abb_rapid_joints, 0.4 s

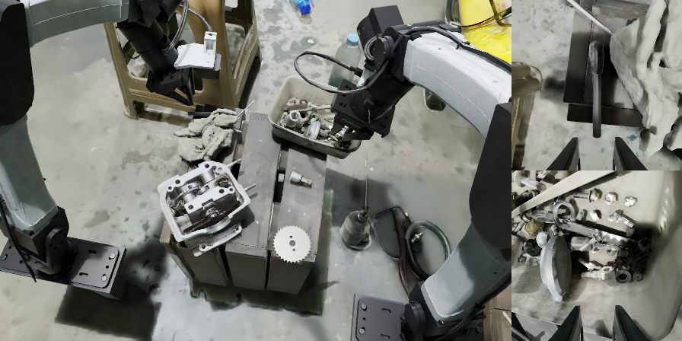R joints 22 102 75 -55 -15 32, 307 -138 77, 1 28 -96, -16 -95 -28, 22. L joints -15 110 80 -56 20 64, 343 161 63, -2 -34 -94, -98 -16 7, 23. Camera -106 -61 701, 44 9 -90, 19 -98 0
T_ROB_R: MoveAbsJ [22.1,102.1,74.6,-55.5,-15.0,32.5], vmax, fine, tool0;
T_ROB_R: g_MoveTo 22.0;
T_ROB_L: MoveAbsJ [-14.8,109.7,80.4,-56.3,19.6,64.3], vmax, fine, tool0;
T_ROB_L: g_MoveTo 23.4;

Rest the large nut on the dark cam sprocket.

T_ROB_R: MoveAbsJ [21.7,105.2,74.4,-55.0,-14.9,31.0], vmax, fine, tool0;
T_ROB_R: g_MoveTo 20.6;
T_ROB_L: g_MoveTo 24.0;
